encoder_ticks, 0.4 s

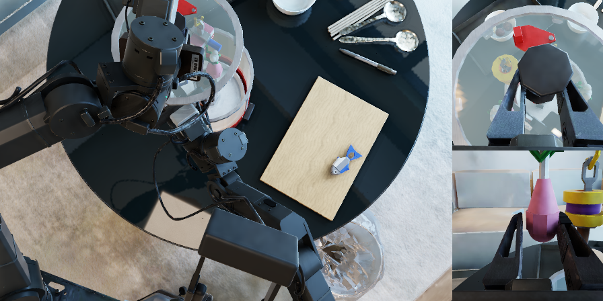R joints 56 148 -120 -63 11 -23, 431 227 263, 53 77 34, 82 -57 0, 28. L joints -47 90 -109 29 53 -12, 472 186 381, 80 13 -58, 15 -99 -2, 26. Camera 239 19 960, 15 6 -99, 34 -94 0
2690,3735,678,1332,2172,1786,28,1515,3074,804,2382,2656,1908,26

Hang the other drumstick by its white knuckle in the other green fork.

2690,3737,679,1327,2172,1786,41,1515,3074,804,2382,2656,1908,0
